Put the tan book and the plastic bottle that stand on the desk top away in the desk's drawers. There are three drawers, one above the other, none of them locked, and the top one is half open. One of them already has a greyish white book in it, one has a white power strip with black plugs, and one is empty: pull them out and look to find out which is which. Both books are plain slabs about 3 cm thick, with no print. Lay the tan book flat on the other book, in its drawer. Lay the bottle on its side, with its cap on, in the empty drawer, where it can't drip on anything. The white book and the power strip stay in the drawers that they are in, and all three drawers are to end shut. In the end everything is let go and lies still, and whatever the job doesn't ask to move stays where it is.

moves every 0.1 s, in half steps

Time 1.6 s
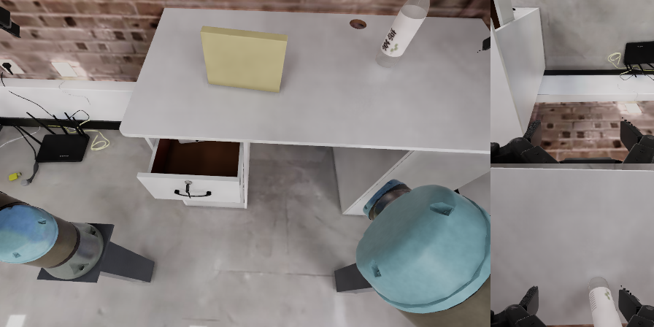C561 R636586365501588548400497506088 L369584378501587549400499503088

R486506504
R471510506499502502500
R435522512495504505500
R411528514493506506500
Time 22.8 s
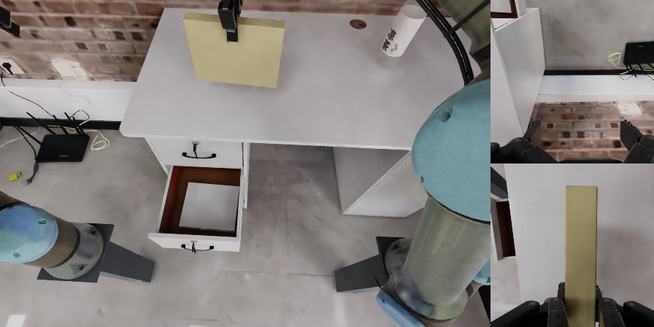C561 R494588378501600504516496599029 L369584378501587549400499503088

R443474358512494499490
R443482360513494501490
R443492358513494501490
R443494358511494501490
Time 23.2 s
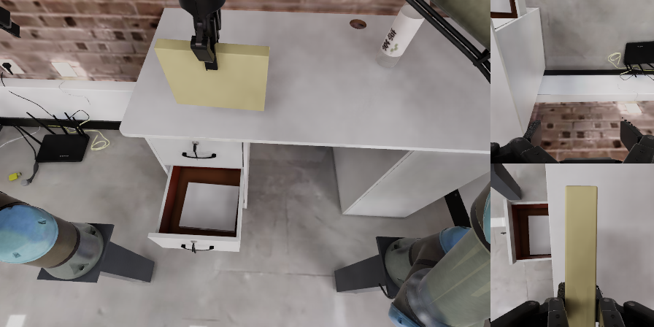C561 R484586352502599511512489599029 L369584378501587549400499503088

R441510361512494499490
R440526365512494499490
R441558375513494501490
R444574385513496501490
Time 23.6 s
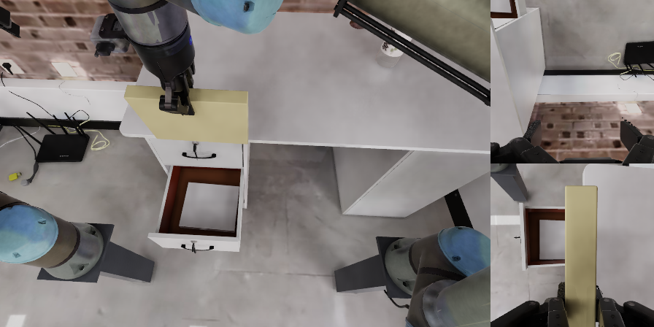C561 R475591331502599517509483598029 L369584378501587549400499503088

R451602405513496501490
R453612420512496499490
R461634440510496499490
R462638450508498500490
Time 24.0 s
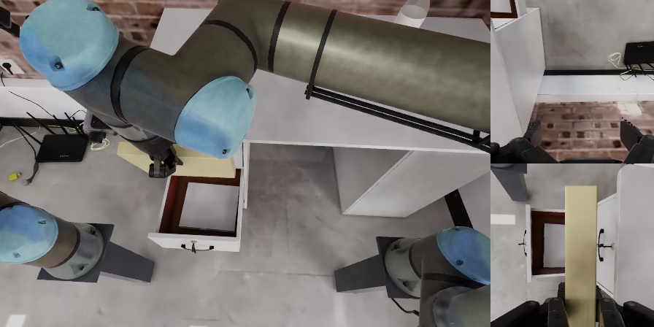C561 R466614315502597525506475597029 L369584378501587549400499503088

R470646467509498502490
R470646475509500502490
R475648486508500500490
R477650492506500500490
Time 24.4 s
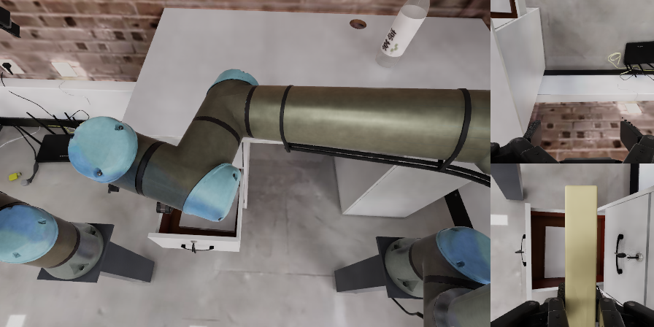C561 R462641311502596529506471595029 L369584378501587549400499503088

R481638499506498500490
R484624500
R488586503
R492562500502500499490
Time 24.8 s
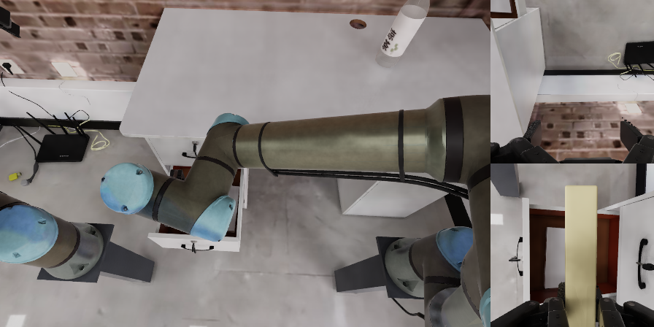C561 R460662311502595531505469595029 L369584378501587549400499503088

R494526502
R494512500
R496498499
R496498499
R496498499
R496498499
R496498499
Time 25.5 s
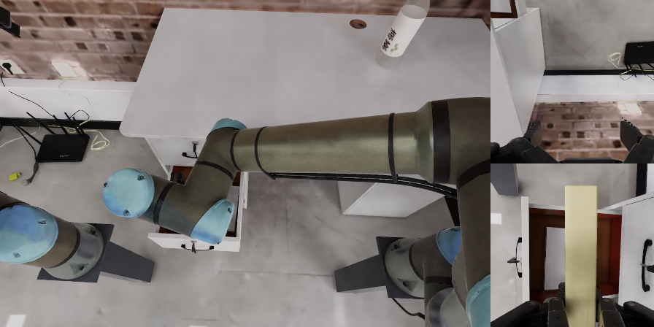C561 R459664311503595532505468595029 L369584378501587549400499503088

hold
hold
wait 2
R502514506506500500490
R503528512510500499490
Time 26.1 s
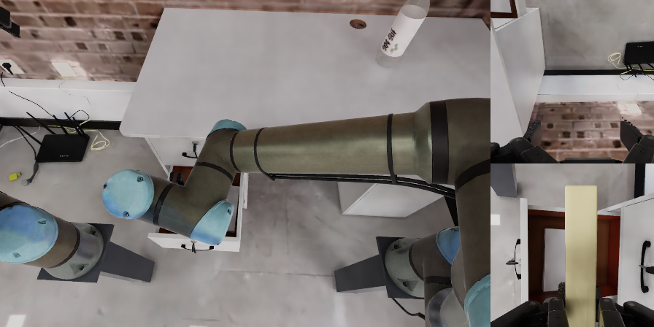C561 R459665312502594534505466594029 L369584378501587549400499503088

R509560525522502498490
R511580532531502498490
R514610544543502497490
R514624550546502496490
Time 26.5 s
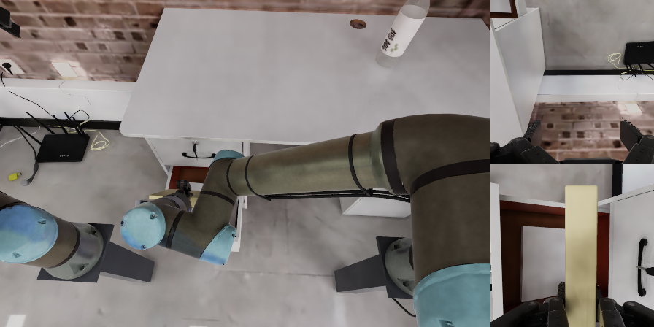C561 R460680318503585553506447585029 L369584378501587549400499503088

R515630554546502496490
R514624552543502497490
R515608546534502497490
R511596541528502496490
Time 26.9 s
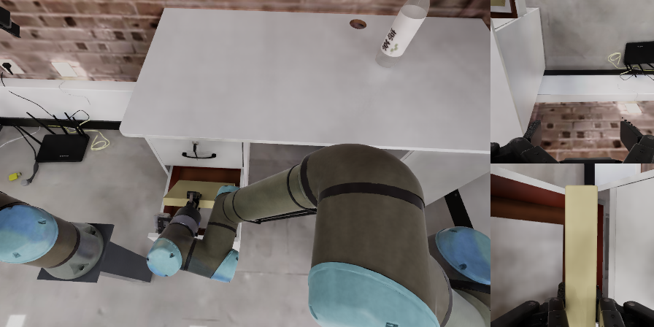C561 R462700326506570571506429570029 L369584378501587549400499503088

R507584540522502498490
R503584541518500497490
R504574538514500498490
R503566534510500497490
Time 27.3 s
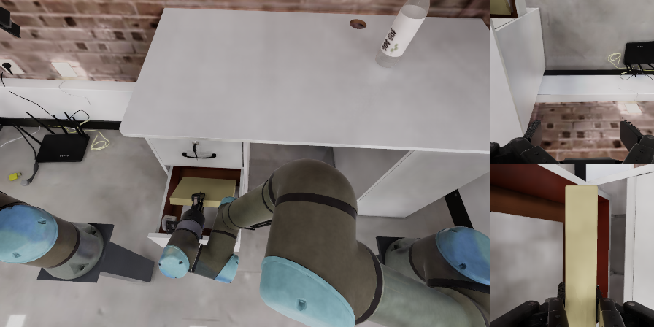C561 R463716334507560580505420560029 L369584378501587549400499503088

R504546522
R504534514
R504516505500500500519
R503510503500500500519
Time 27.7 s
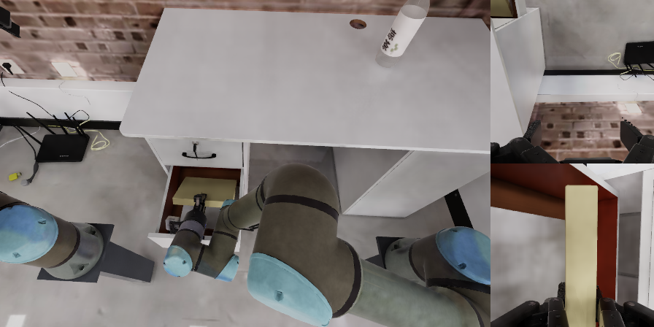C561 R463722336507559580505419559033 L369584378501587549400499503088

R501504502500500500538
R502504501500500500531
R502504501500500500539
R502506501500500500527
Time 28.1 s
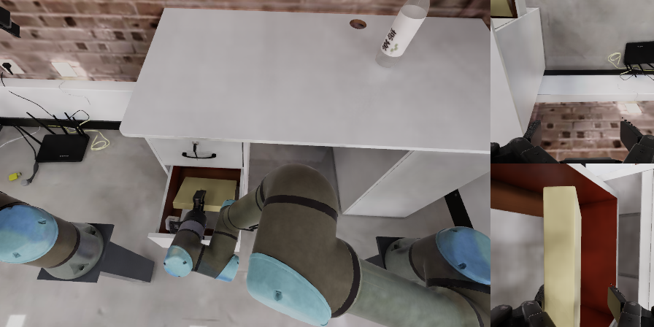C561 R463722336507559581505419559072 L369584378501587549400499503088

R504516499493500498520
R501524496485500500510
R499536490475500501500
R499540488470500504500
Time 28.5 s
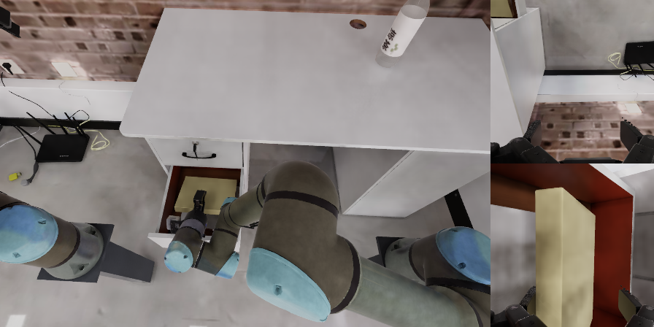C561 R463727335506567574505426567087 L369584378501587549400499503088

R500544485468500503500
R500544484468500503500
R499540482468500503500
R501538479466500503500
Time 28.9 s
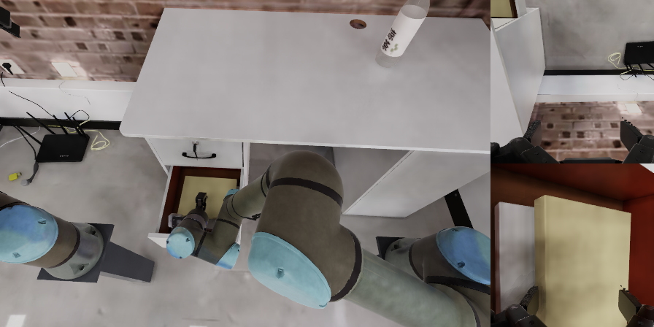C561 R463735331505581559506441580087 L369584378501587549400499503088

R500530477468500503500
R499524475468500503500
R501514479473500501500
R502508483476500502500
